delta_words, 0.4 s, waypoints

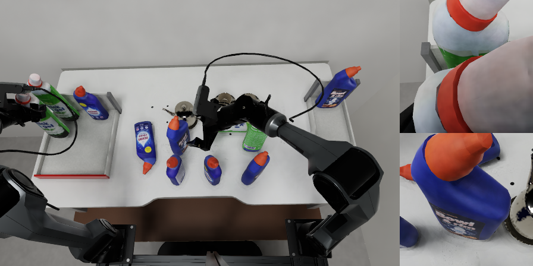R -39 680 324, -69 71 13, 19 1 98, 100. L -546 636 384, -2 73 68, 100 7 -5, 67. Camera 862, -3 91 41, 100 3 0

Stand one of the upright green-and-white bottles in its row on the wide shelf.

R up 4 away 1 tipaway 1 L left 6 up 3 away 8 tipaway 3 ccw 2 tipright 2 close 40
